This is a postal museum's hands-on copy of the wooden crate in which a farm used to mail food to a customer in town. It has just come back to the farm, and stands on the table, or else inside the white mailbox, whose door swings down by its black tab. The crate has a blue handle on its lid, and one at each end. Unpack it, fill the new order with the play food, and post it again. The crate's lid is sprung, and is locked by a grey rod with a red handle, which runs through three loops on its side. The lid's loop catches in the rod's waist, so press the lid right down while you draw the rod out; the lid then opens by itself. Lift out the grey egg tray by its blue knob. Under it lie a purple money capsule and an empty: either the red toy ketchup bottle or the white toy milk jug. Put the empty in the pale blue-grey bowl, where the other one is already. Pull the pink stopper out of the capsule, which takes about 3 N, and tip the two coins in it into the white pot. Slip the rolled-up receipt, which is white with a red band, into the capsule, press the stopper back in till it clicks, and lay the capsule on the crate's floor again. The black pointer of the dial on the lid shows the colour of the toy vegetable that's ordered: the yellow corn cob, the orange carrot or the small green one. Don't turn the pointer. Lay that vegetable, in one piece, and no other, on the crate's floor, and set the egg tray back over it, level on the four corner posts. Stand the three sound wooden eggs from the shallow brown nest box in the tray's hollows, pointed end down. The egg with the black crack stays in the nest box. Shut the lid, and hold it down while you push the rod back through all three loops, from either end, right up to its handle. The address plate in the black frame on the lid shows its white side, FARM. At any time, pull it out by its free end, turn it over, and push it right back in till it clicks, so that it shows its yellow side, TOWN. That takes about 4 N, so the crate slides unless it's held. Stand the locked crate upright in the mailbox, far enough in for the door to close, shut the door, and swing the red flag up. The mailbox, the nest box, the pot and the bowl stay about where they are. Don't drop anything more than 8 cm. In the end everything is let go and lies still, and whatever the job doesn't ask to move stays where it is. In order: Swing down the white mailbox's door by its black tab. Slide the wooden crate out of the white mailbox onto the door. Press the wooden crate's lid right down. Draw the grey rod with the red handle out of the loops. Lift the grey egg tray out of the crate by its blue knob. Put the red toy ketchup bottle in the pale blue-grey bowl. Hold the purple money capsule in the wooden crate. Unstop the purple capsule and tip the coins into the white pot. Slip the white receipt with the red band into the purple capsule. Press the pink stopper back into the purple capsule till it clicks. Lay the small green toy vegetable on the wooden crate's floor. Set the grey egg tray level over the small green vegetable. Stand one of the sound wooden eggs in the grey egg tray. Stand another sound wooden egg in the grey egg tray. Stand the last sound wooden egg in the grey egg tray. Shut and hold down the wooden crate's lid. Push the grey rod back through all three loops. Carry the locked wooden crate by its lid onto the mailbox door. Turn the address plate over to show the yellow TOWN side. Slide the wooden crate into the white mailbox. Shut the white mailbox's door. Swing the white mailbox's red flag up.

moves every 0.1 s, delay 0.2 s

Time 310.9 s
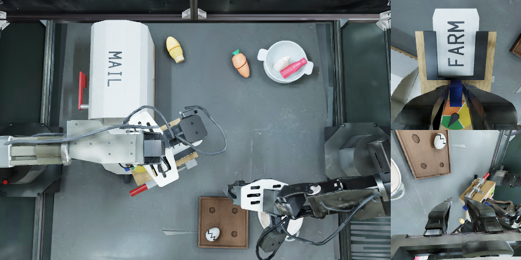C583 R521679237439579498421439503029 L479673258510600503458502591016

R487503515498496512500 L465503484501506501490
R483502518497495515500 L464503483501507501490
R480504520498494518500 L463505483501507502490
R477504523497495520500 L468506486500506502490
R477505523497495520500 L473506488500505502490
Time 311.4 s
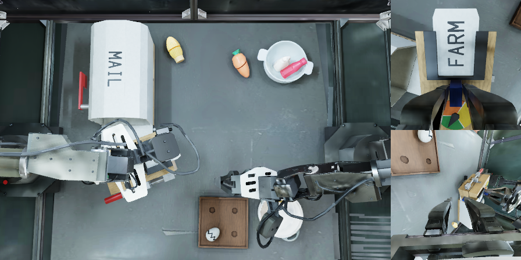C583 R514678242424564489436423499029 L465672252510599503466501594016

R477504523497494520500 L477510491500504502490
R477504523498494520500 L479513493501504502490
R478504522498495520500 L486521498501502502490
R479504521497495521500 L492526502
R478501521497496522500 L497526506
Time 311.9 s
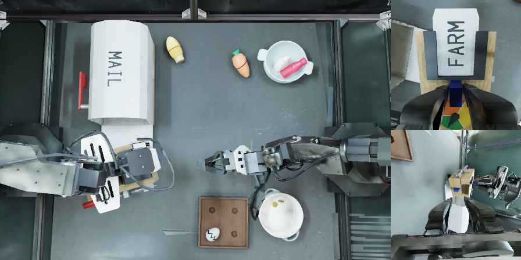C583 R503678251410539481461408497029 L456673248511599502473501596016

R477498521497496522500 L498525508
R477500518498497520500 L499521509
R479502514498498517500 L499519508500500503490
R483503510499499513500 L498516506500500504490
R487504505500500508500 L498513504500500504490
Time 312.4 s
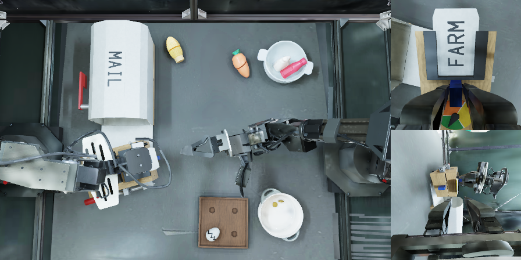C583 R492679259404507473493400500029 L455680249512599502474501596016

R490504503500500504500 L498511503500499504490
R492505502 L498511503500499503490
R493504501 L498510503500499503490
R493503499 L498510503500499503490
R496502498 L498509502500499504490
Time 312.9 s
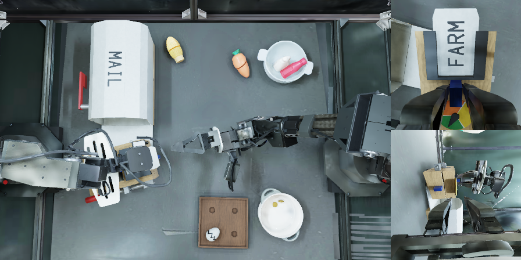C583 R487682260404500472499400500029 L455681250512599502474501597016

R496502498 L498509502500499504490
R495503497 L498509502500499503490
R496503498 L498509502500499503490
R498501498 L499509502500499503490
L499509502500499503490
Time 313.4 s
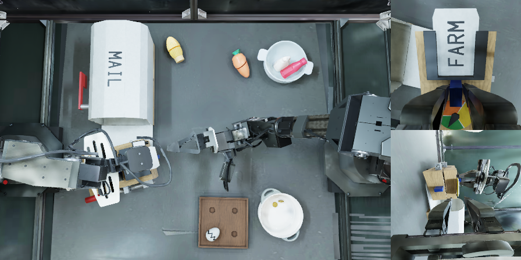C583 R485683260404500473500400501029 L455681250512599502474501597016

L498509502500499503490
L498509502500499503490
L499509502500499503490
L499509502500499503490
L498509502500499503490
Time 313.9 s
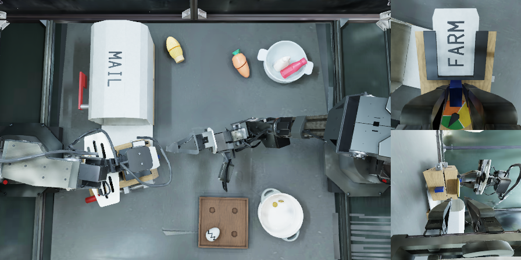C583 R485683260404500473500400500029 L455681250512599502474501597016

L498509502500499504490
L499509502500499503490
L498509502500499503490
L498509502500499503490
L499509502500499503490
L499509502500499503490
L499511502500499503490
L498511503500499504490
L498510503500499503490
L498510503500499504490
L498517502500499504490
L499517502500499503490
L498518502500499504490
L497517502500499504490
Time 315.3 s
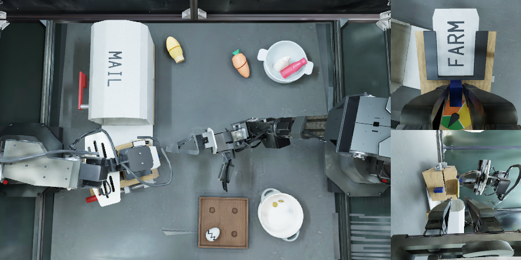C583 R485683259404500473500400500029 L455681250512599502474501596016

L497516501500499504490
L496516501500499504490
L496515501500499505490
L496514501500499505490
L496515501500499505490
L496514501500499505490
L496513500500499505490
L496513500500499505490
L500500500500500500490
hold
L500502500
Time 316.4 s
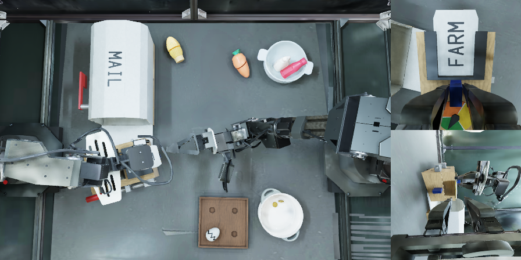C583 R485683259404500473500400500029 L456682251514599503474501596016

L500505501
L500506501
L500505501
L500504501
L500504501
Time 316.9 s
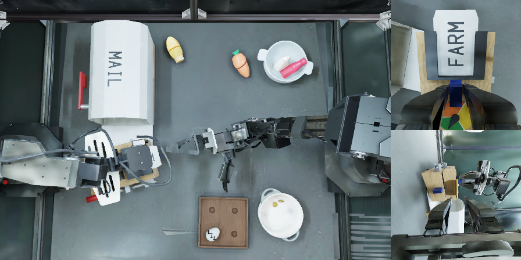C583 R485683259404500473500400500029 L456681250514599503474501597016

L500504501
L500504501
L499504500
L499503500
L500502500
L500502500
L500502500
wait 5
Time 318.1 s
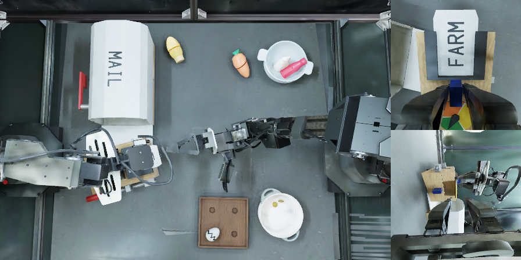C583 R485683259404500473500400500029 L456682251513599503474500597016

hold
R495500496 L499501499
R489501493 L500502499
R484500490 L500502499
R483502490500499500500 L499502499
R487503493 L499502499
R489503496 L499502499
R489503497 L499502499
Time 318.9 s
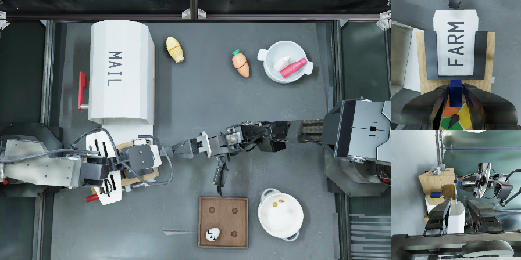C583 R481683257404500472500400500029 L456682251513599503474500597016

R489504497 L499502499
R489503496 L499502500
R490503496 L499502500
R490503496 L499502500
R492503497 L499502500
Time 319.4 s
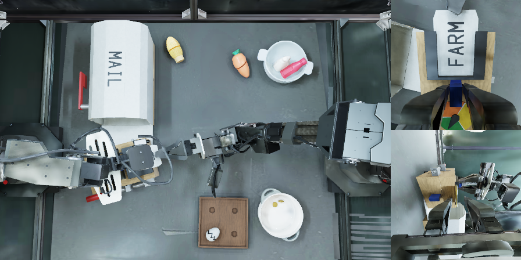C583 R477683256404500472500400499029 L456682251514599503474500597016

R495503498 L499502500
R496502498 L499502500
R497501498 L499502500
R497502498 L499502500
R497502498 L499502500
R497502498 L499502500
R497501498 L499502500
R497501498 L499502500
R498501499 L499502500
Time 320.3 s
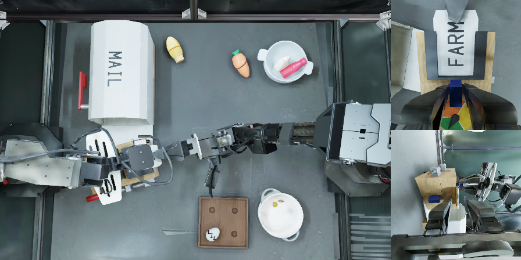C583 R476684256404500472500400499029 L456682251514599503474501597016

L499502500
L499502500
L499502500
L499502500
L499502500
L499502500
L499502500
L499502500
L499502500
L499502500
R500500500500500500472 L499502500
R500500500500500500472 L499502500
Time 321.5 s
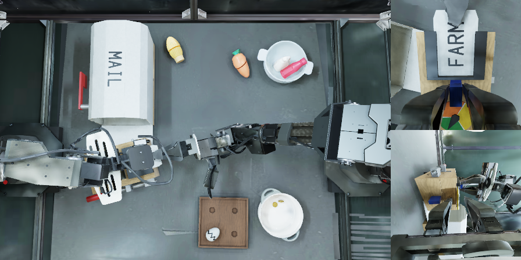C583 R475684256404500472500400500029 L456682251514599503474501597016

R500500500500500500485 L499502500
L499502500
L499502500
L499502500
R504499501 L499502500
R509499502 L499502500
R512499503 L499502500
R515498505 L498502500
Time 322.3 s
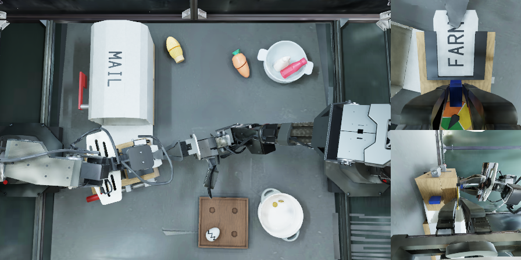C583 R475684256404500472500400500004 L456682251514599503474501597016

R519497506 L497502500
R521498506 L497502500
R523497506 L498501500
R523498507 L498501500
R524497507 L498501500
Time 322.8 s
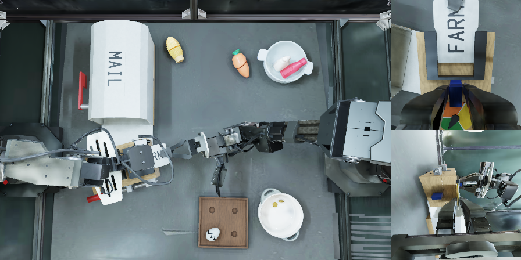C583 R481684257404500472500400501004 L457682251515599503474501597016

R524496507 L498501500
R524495506 L498501500
R522494506 L498501500
R516494506 L498501500
R512495506 L498501500
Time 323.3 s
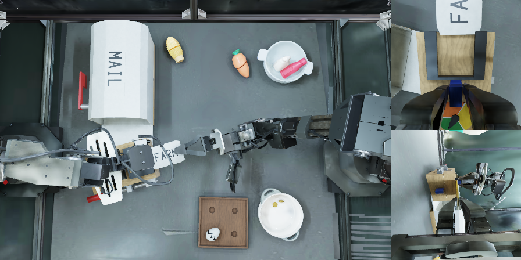C583 R490683259404500471499400501003 L457682251515599503474501597016

R511496505 L498501500
R509497505479500494498 L498501500
R507498504458501488497 L498501500
R505499504446501484497 L498501500
R504499503444501484497 L498501500
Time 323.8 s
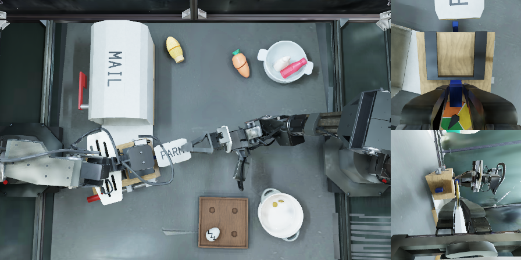C583 R493682260404499471493404526004 L457682251515599503474501597016

R504500503443502483497
R504501503443502483497
R504501504444502483497
R504501503444501483497
R504499504444501484497
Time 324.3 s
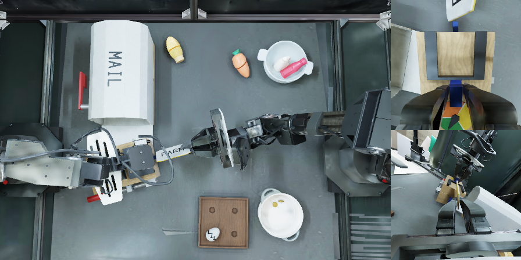C583 R494681260404498472475460588004 L457682251515599503474501597016

R503499504444501484497
R502499504444501484497
R501498503444501484497
R501499504445502484497
R500499504445502485497
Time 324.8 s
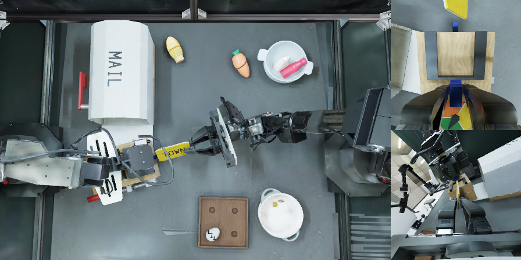C583 R494682261404499473477555580004 L457682251515599503474501597016

R501500505445502485497
R501501505445502485497
R497502504467501491498
R494503502488500497498
R496503503
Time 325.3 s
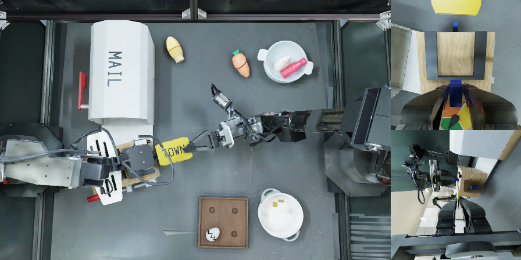C583 R494682261403500474498600505004 L457682251515599503474501597016

R495503502
R494504501
R495503500
R496503499
R496503498
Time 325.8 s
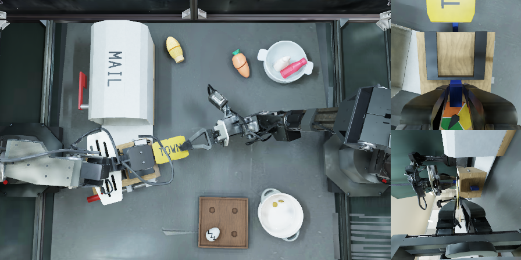C583 R492683262403499475500600498004 L457682251515599503474501597016

R498503498
R499502498
hold
hold
R500501497503500500497
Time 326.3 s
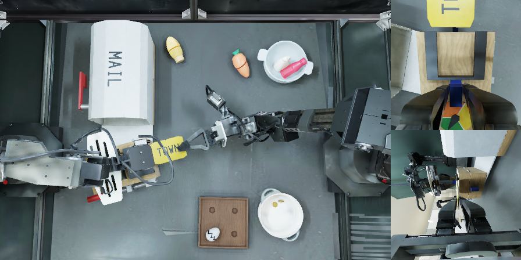C583 R491683262403499475500600497004 L457682251515599503474501597016

R501502494504500500497
R501502493504500500497
R501502495
R501503498
R502503499
R502502499
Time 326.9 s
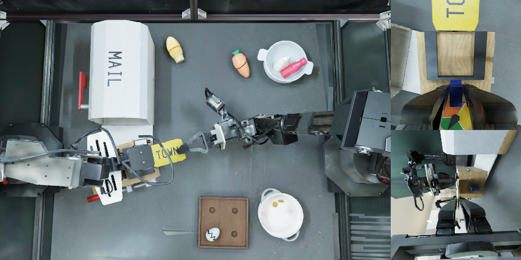C583 R490684260403500475500600499004 L457682251515599503474501597016

R502502499
R502502499
R502502499
R502502499
R502502498
R502502499
R502502499
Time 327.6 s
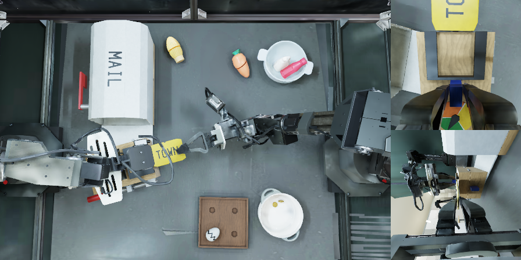C583 R490684260403500475499600501004 L457682251515599503474501597016

R502502499
R502502499
R501501500
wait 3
R499501499
R496501499499499500497
R494501498
R493499498
R493499499
R494499499
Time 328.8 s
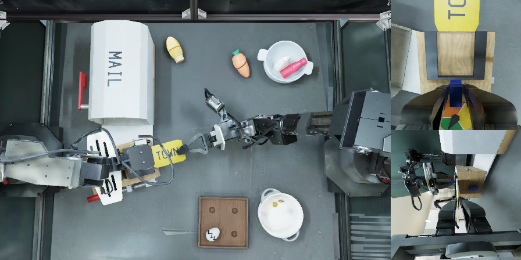C583 R490685260403500475500600501004 L457682251515599503474501597016

R494500499
R495500499
R496500499
R496500499
R497501499
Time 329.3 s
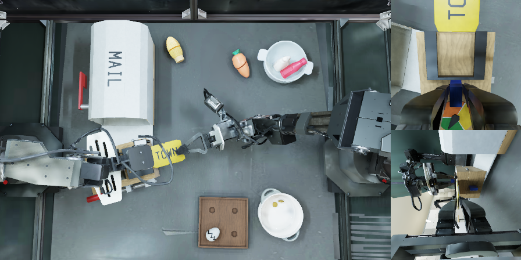C583 R489685260403500474500600500004 L456682251514599503474501597016

R497500499
R497499500
R496498500
R496498500
R496497500
R500500500500500500497
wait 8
R500499500
R500498500
hold
R500498500
R500497501
R500497501
R500496501
R501495502499501501497
R501495501
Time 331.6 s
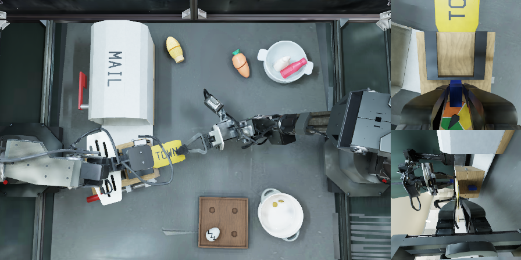C583 R489686260403501474501600500004 L456682251514599503474501597016

R501495501
R501494500
R500494500
R499494500
R499495500
R498495500
R498495500
R499496500
R499495500
R500495500
R500500500500500500497
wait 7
R500498500
R500498500
R500498500
R500497500
R500496500
R501496500
R501495500
R502494500
R502495500
